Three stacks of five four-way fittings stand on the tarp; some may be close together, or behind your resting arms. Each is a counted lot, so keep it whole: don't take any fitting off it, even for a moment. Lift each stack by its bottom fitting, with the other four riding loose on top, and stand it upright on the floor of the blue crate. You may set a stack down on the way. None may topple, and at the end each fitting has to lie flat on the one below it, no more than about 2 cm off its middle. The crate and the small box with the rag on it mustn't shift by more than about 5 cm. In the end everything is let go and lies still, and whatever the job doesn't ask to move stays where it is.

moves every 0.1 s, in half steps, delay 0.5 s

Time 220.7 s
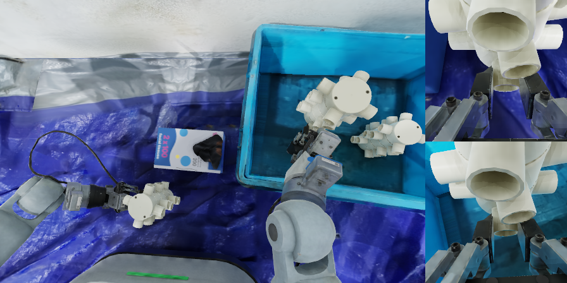C580 R552647279534565568589501454023e529590137 L435681225574566491487501401023e343583165

R576586557494538503490 L501534494
R571590552496534502490 L501528492
R558590537496528502490e504474630 L501522494
R543588526494520503490e507464620 L503516494
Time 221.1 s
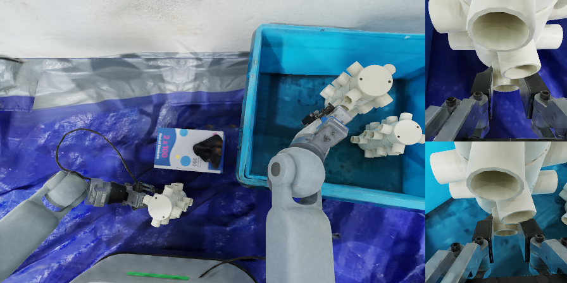C580 R569661291552567553571502429023e523598161 L442691225573567487481501402023e351589170

R527576513494510499490 L501512494
R514564505496506498490 L503508494
R502554500 L503504494
R500542498 L503502494
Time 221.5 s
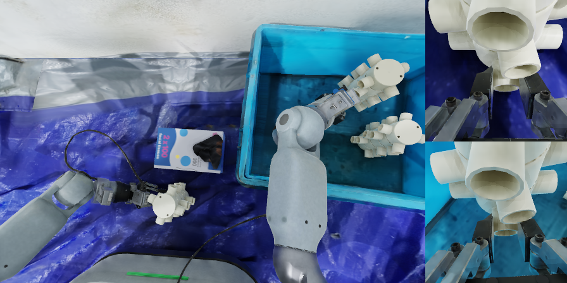C580 R584678303562568538550503413023e521598189 L443696225573567487481501402023e354591172

R502526500 L503502494
R498518500 L503502494
R498508500 L501504494
R498506498 L502504496
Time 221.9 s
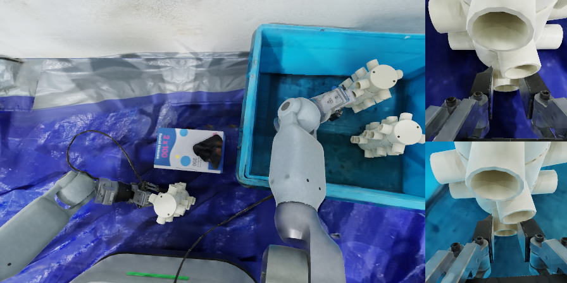C580 R589692306565569532542502409023e521592207 L443698225573567486481501402023e355591172

R496504498498498500538 L500502496500500500538
R496504496498498500538 L500502496500500500538
R498506496498500500532 L498502496498500500532
R497506494498500500513 L498502498498500500512
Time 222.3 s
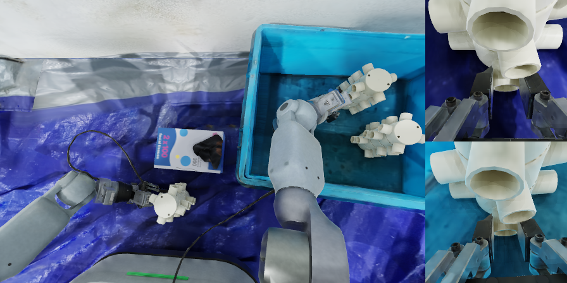C580 R590697306565569531542501409023e521588214 L443698224573567486481501402023e355591172

R496504498
R496504498
R498502498
R498502498
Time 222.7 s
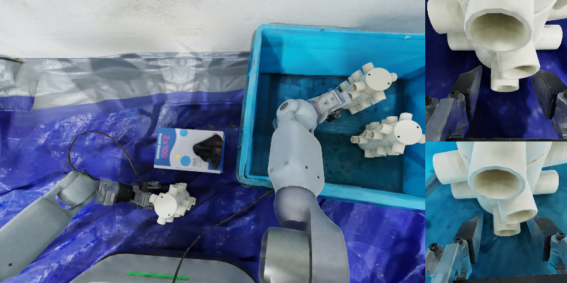C580 R590697306565569532542501409052e521588214 L443698224573567486481501402052e355591172

R498502498
hold
hold
hold
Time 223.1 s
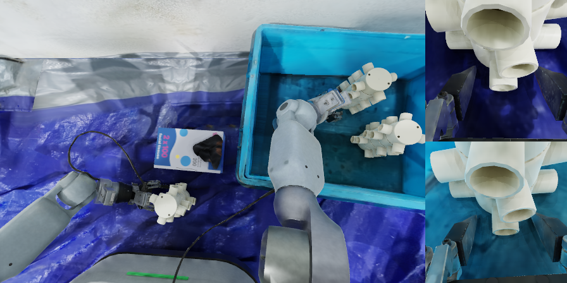C580 R590697306565569531542501409060e521589213 L443698224573567486481500402059e355591172

hold
R491488495 L494492501
R483472492 L490484503
R475442488502496500500 L474462504
R469416489504494500500 L465446507
R460402478506486499500 L443438509
R451396470504478500500e532522368 L431436511
R449394451504468500493e554506350 L413448510502502502494
R443388445504456500493 L404458509502502500494
R433394430502448502495 L410470506502500500495
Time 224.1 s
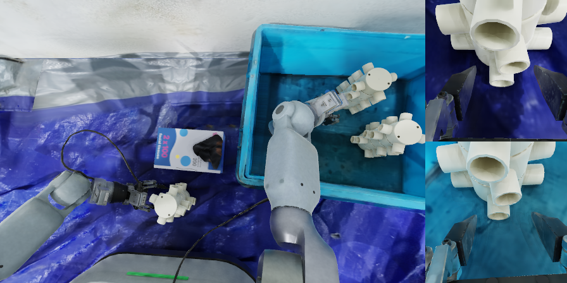C580 R584691302564571530544499410060e521594201 L440693224573567485481499402059e351589171

R431392426502444502500 L416480506
R432394420502444500500 L442488503
R428396418502442498500 L456496504
R424402415502442498500e627360396 L480498500
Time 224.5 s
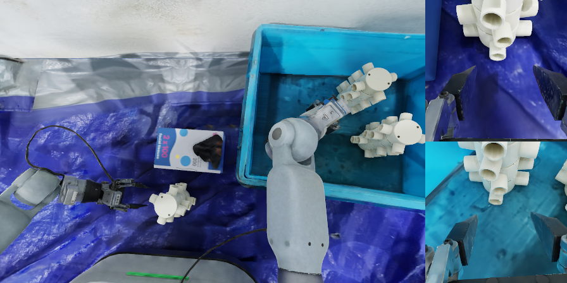C580 R573674292556572541559500420056e527597173 L424682226573567485480500402056e341581169

R420406415502444498500e627336418 L488500499
R415416412504442498500
R411426404504442500500
R412444394502442498500
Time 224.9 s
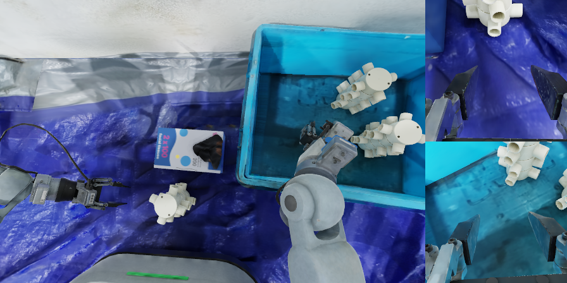C580 R559655276534573559586501449053e543585143 L410678227573567486480501402053e334575168

R410454392502440498500
R409478388500436498500
R407494388500434498500
R408530398498434500500
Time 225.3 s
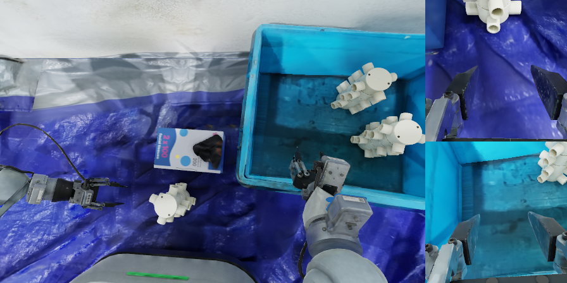C580 R542637258508572569599501488053e564554126 L409677227573567486480501402053e333574168

R407556412498432502500
R418584435500434500500e553532593
R421600455502438500500e546568606
R432602478502444500500
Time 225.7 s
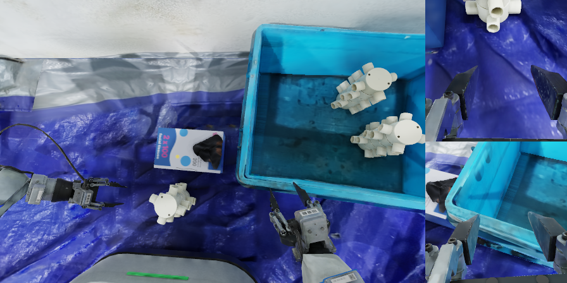C580 R523630237477570567594500533053e571526120 L408677227573567486480501402053e333574168

R439598490500448500500
R434602502502452502500
R429608511504452502500
R429600519504462502500
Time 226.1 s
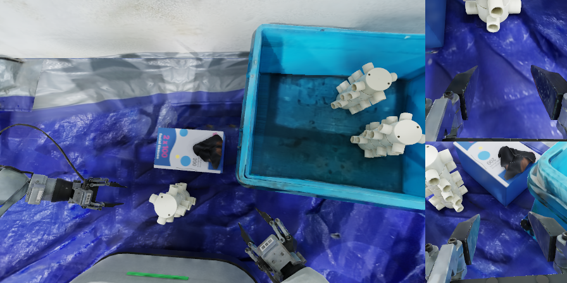C580 R504642220448570549568500573053e579524131 L408677227573567486480501402053e333574168

R436590524502474500500
R451564517502486500500
R467540517502494500500
R489518509
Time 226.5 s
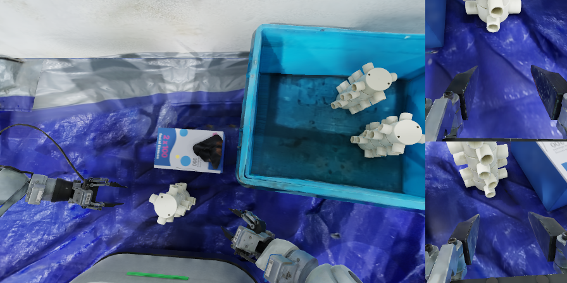C580 R489664215433570525536501593053e577547142 L408677227573567486480501402053e333574168

R499504506
R504500504
R504500502
R504500502
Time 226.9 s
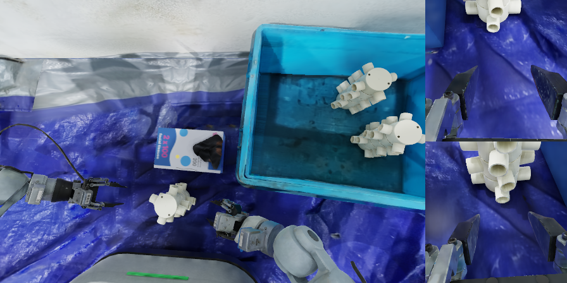C580 R476679217429569514520500598053e567568147 L408677227573567486480501402053e333574168

R504500502
R504500502
hold
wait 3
R488510503
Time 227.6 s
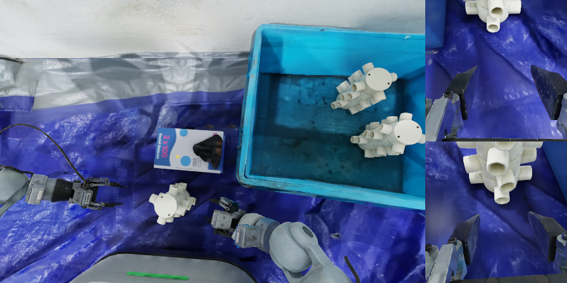C580 R475681218429569514519500598053e565571148 L408677227573567486480501402053e333574168

R476522506
R451542511
R435560512
R437556512
R453548510
R467536511500500500482
R471528509500500500482
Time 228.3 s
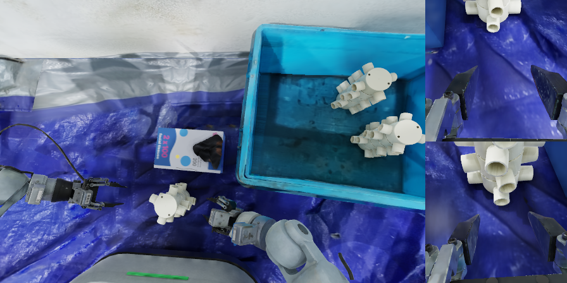C580 R472684219429569514519499598053e562574149 L408677227573567486480501402053e333574168

R480520506500500500476
R486512503500500500485
R490506503500500500491
R488502503
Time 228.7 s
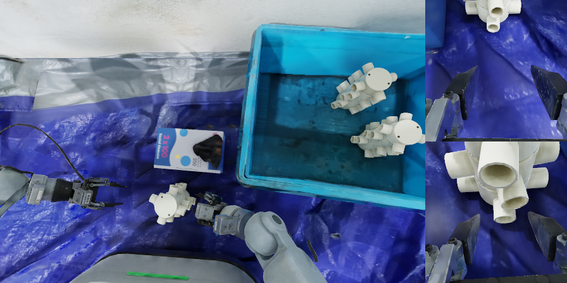C580 R461695221429569514519500598051e552583153 L408677227573567486480501402053e333574168

R492500503500502500476
R496500502500502500476
R496500500500502500478
R496500500500502500478
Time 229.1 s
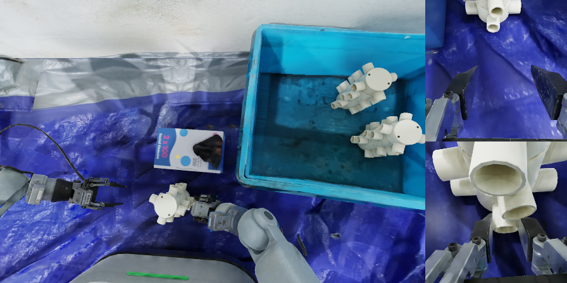C580 R458698221429569513518500598025e549586155 L408677227573567486480501402053e333574168

R496500500500500500478
R498496500
R498490500
R498486500
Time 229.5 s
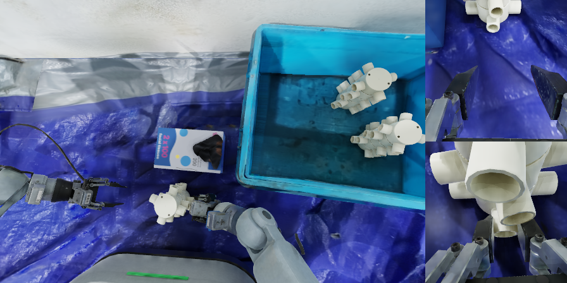C580 R457698222429569513518500598023e548587155 L408677227573567486480501402053e333574168

R498482502
R496486504
R496490502
R496494502
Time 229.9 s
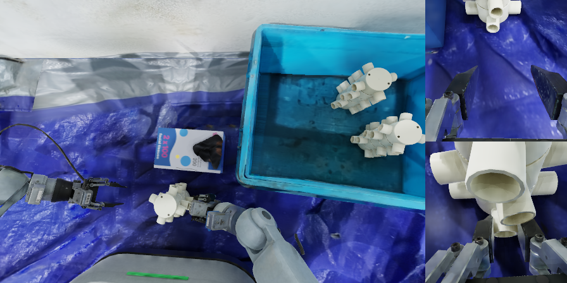C580 R457698222429570513518500598023e548587155 L408677227573567486480501402053e333574168

R496494502
R496494502
R496494502
R498496502
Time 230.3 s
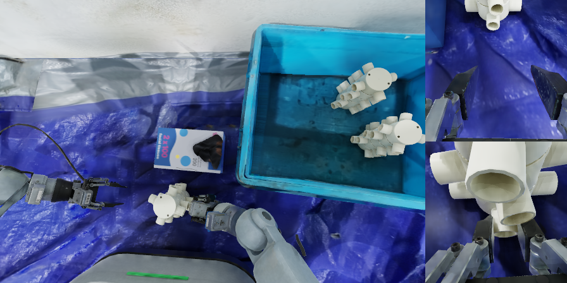C580 R457697222430570513518500598023e549586154 L408677227573567486480501402053e333574168

hold
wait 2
R500486500
R500472500
R506440503500504502490
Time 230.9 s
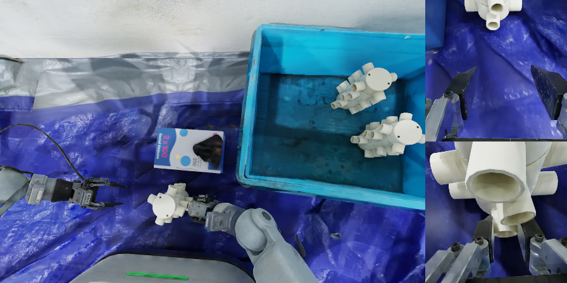C580 R457696222429569513518500598023e550586154 L408677227573567486480501402053e333574168

R513414505
R523390508502506504490
R529376513503510508490
R540374518503512508490
R548376524505514506490
R553380533504514504490
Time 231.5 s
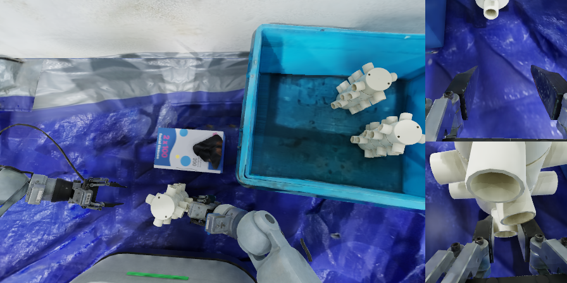C580 R458688222429569514520500598023e554582151 L408677227573567486480501402053e333574168

R556386537502514502490
R565396550502516502490
R572404556502516500490
R584422564502518498490
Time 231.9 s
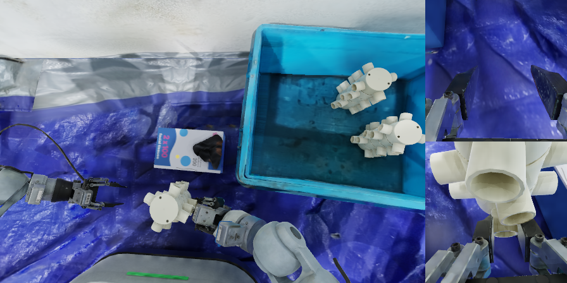C580 R466664225428566520528501596023e565569146 L408677227573567486480501402053e333574168

R591432568502518498490e522442494
R605454568502520498490e513458489
R613466570502520498490
R623488569502520498490
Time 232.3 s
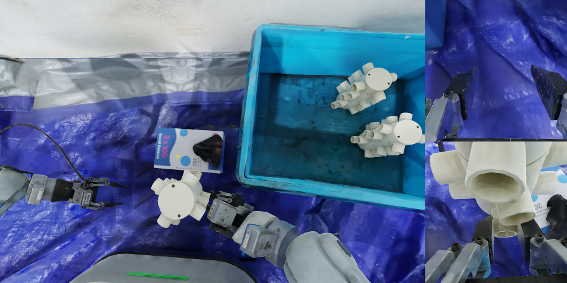C580 R479641234429564529539501592023e576553144 L408677227573567486480501402053e333574168

R623496573502520498490
R623512573500522498490
R622518577500520498490
R616534580500520498490
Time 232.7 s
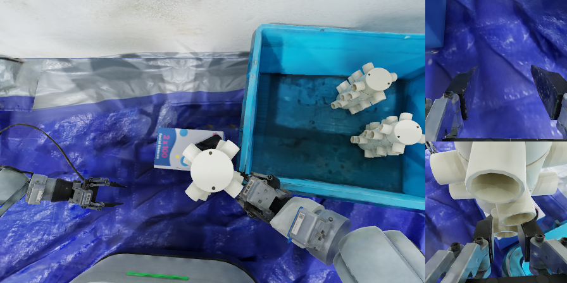C580 R497628247433563539551501586023e580542144 L408677227573567486480501402053e333574168

R610544584500522496490e494546539
R590562586500522496490e482570546
R575574591500520498490
R553590589498518498490
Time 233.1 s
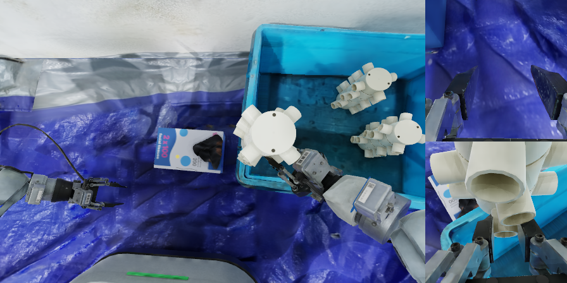C580 R520628261439563548562501578023e581542145 L408677227573567486480501402053e333574168

R539596591498518498490
R520602586496516498490
R514606583496516498490
R505608580498514498490
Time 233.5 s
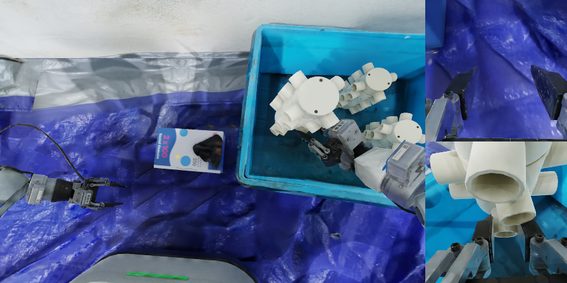C580 R539638277447565555572500569023e579552154 L408677227573567486480501402053e333574168

R501612576496514498490
R500608566496512498490
R501602558496512496490
R508588537496508498490
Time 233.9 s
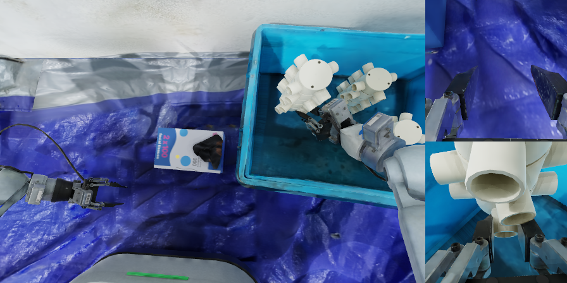C580 R545659294455567559579500561023e569569168 L408677227573567486480501402053e333574168

R506572522498506500490
R513556509
R508546501
R506530501
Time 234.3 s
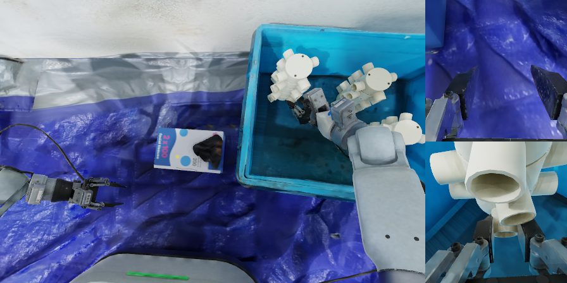C580 R543680308460568561584500555023e556581187 L408677227573567486480501402053e333574168

R506520499
R504512500
R502506500
R502506498498500498538
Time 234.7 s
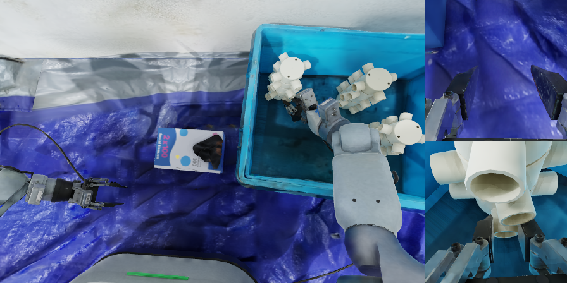C580 R543694312462569562585500552023e546584201 L408677227573567486480501402053e333574168

R502506496498500498538
R502506496498500498532
R501506494498500498513
R502504496
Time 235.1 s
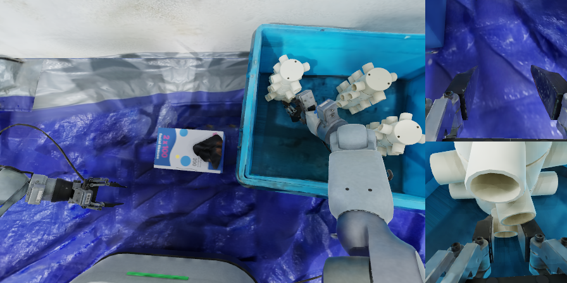C580 R544697313462568562586500552023e543583207 L408677227573567486480501402053e333574168

R502504496
R502504496
R502502498
R502502498
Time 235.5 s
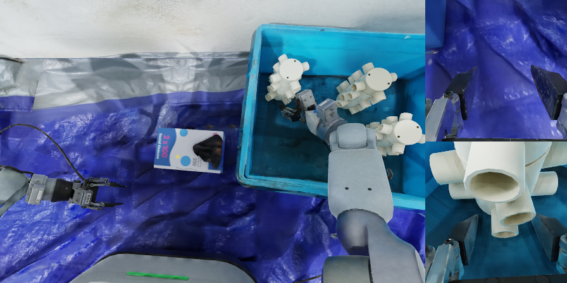C580 R544697313462569562586500552058e543583207 L408677227573567486480501402053e333574168

R502502498
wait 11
R505490491
R509476485
R514444477
R512414477504498504500
R515386468506496501500
R515374464506496501500
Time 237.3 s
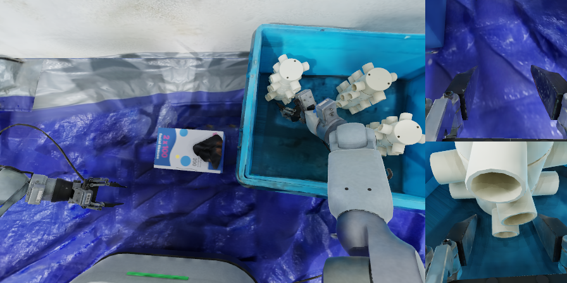C580 R544697313463570561586500552059e544583205 L408677227573567486480501402053e333574168

R511366467506496501493
R509364469504496502493
R507372471504496502495
R508382475
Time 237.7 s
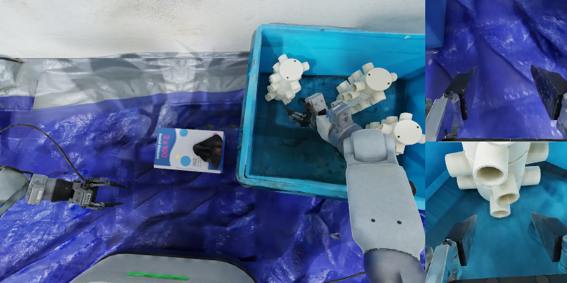C580 R549687305464571560586501551059e555581189 L408677227573567486480501402053e333574168

R500418484
R497444492
R494472499
R496484504e497504494
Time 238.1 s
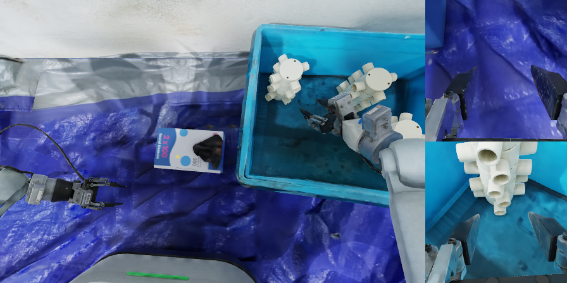C580 R554662297463570561586501551054e568571171 L408677227573567486480501402053e333574168

R495490507e494508497
R493490507
R493490507
R493490507
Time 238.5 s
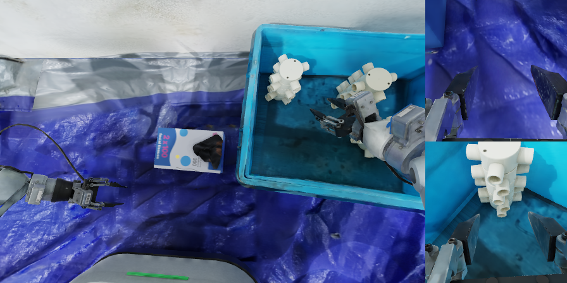C580 R556649292463570561585500552053e574563163 L408677227573567486480501402053e333574168

R495492507
R496494504
R498496502
hold
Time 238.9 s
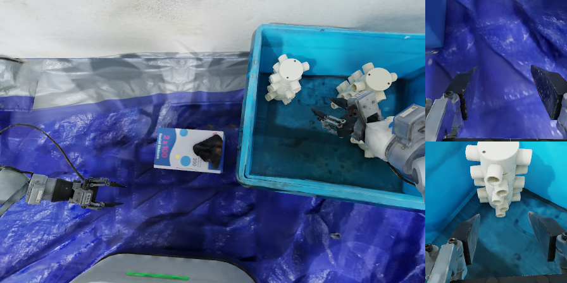C580 R556648292463570561585500552053e574563163 L408677227573567486480501402053e333574168

hold
hold
hold
hold
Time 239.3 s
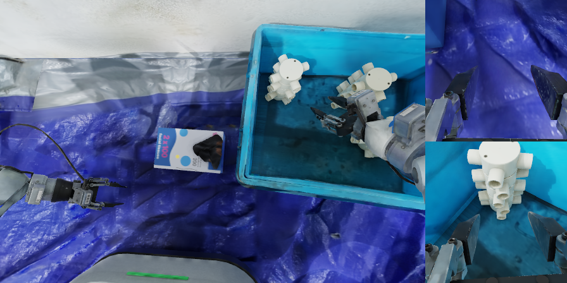C580 R556647293462569561585500552053e574563163 L408677227573567486480501402053e333574168

hold
hold
hold
hold
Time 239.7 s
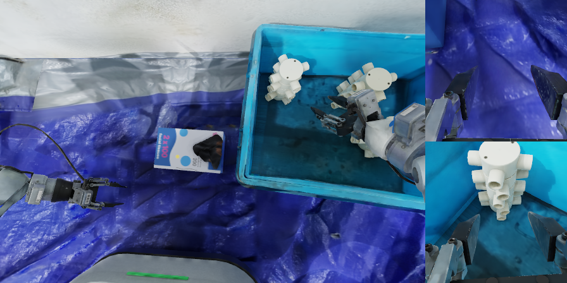C580 R556647293462569561585500552053e574563163 L408677227573567486480501402053e333574168

hold
hold
hold
hold
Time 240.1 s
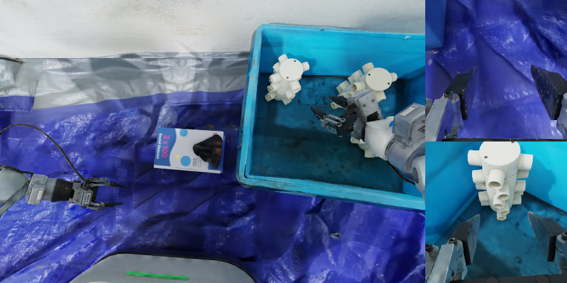C580 R555647293462569561585500552053e574563163 L408677227573567486480501402053e333574168

done
